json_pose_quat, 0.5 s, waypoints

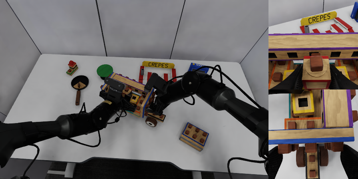R 337 -58 154, 20 46 -87, 92 -40 0, 77. L 363 49 158, 79 -33 -51, -39 -92 0, 31. Camera 20 -8 695, 56 4 -83, 7 -100 0
{"right": {"position": [0.337, -0.058, 0.154], "rotation": [0.142, -0.809, -0.528, -0.216], "gripper": 0.077}, "left": {"position": [0.363, 0.049, 0.158], "rotation": [0.098, 0.852, -0.174, 0.484], "gripper": 0.031}}

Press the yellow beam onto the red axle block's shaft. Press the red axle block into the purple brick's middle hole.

{"right": {"rotation": [0.143, -0.810, -0.527, -0.214], "gripper": 0.036}, "left": {"position": [0.365, 0.051, 0.158], "rotation": [0.097, 0.853, -0.173, 0.482], "gripper": 0.000}}
